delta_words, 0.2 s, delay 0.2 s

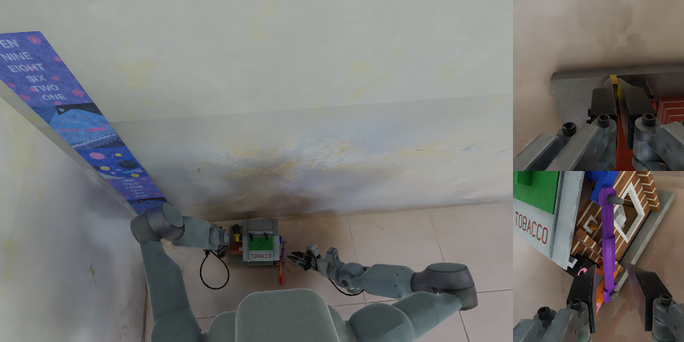R 140 1443 259, -69 62 37, 69 42 59, 27. L -144 1525 292, 14 99 0, 2 -1 100, 5. Camera 1572, -1 91 41, 100 1 0

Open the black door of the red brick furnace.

R right 0 open 1 L left 8 away 5 cw 16 close 4
